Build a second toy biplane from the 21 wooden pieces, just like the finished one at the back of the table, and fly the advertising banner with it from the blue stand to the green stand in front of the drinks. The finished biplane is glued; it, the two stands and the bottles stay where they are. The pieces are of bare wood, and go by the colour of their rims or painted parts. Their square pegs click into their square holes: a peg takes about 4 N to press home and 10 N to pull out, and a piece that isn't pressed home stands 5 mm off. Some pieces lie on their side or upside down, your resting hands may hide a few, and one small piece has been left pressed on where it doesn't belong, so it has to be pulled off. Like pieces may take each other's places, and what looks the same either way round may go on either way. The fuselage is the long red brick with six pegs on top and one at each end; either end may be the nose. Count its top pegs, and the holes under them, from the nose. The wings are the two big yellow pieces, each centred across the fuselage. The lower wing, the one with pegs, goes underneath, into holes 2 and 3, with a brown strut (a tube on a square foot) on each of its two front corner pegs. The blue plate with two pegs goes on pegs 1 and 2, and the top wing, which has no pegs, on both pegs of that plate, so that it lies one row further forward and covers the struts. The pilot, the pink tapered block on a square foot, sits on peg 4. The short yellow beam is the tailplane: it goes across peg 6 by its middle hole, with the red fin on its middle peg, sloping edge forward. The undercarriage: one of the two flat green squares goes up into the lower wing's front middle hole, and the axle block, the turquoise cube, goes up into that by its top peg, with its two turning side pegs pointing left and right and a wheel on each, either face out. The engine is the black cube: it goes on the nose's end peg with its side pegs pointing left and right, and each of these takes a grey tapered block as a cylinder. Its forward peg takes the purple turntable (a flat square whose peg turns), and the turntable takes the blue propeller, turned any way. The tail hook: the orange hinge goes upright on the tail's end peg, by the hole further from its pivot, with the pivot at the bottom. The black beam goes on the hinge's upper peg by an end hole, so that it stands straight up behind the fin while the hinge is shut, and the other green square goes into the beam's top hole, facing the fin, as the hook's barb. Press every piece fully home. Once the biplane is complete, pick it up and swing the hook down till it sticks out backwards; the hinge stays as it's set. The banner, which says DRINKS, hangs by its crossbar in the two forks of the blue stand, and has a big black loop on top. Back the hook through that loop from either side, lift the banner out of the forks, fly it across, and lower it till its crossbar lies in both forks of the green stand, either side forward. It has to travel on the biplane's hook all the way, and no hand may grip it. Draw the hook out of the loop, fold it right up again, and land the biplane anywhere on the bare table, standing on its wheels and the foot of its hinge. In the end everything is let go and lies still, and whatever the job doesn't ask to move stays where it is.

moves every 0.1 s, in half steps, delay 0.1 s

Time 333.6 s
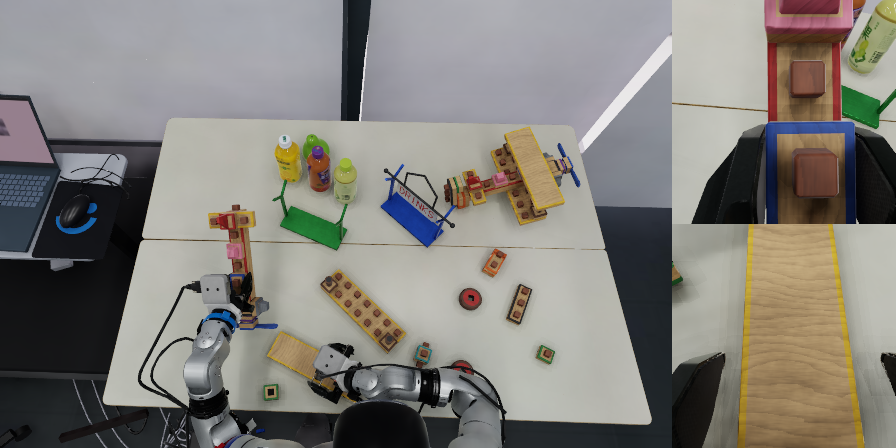C563 R482757289432562539548497588081e560718270 L451720333519540589597480488031e445718253

R496514500
R493516500
R494516501
R493516500
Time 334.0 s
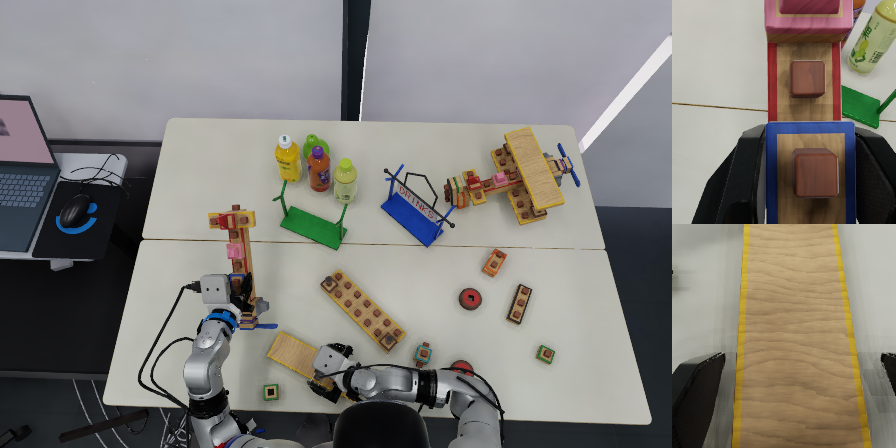C563 R482760290432562539548497588081e559718269 L451720333519540589597480488031e445718253

R494514501
R494508499501498502467
R497504499501498502467
R497502499501498502480
